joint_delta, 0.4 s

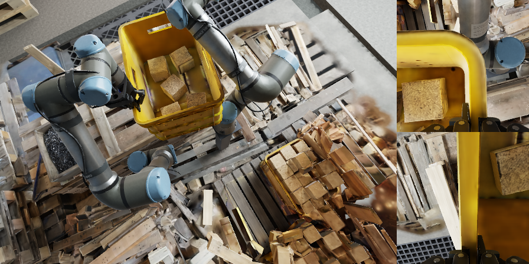R joints -67 -73 -73 -117 80 -145, 373 -314 549, 17 -9 -98, 24 97 -5, 10. L joints -105 -65 -69 -148 87 179, 93 101 550, -25 3 -97, 24 97 -3, 10. Camera -332 -16 1306, 27 -6 -96, -48 -87 -8

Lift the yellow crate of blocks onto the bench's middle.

R492478503522501502490 L540492488519505546490
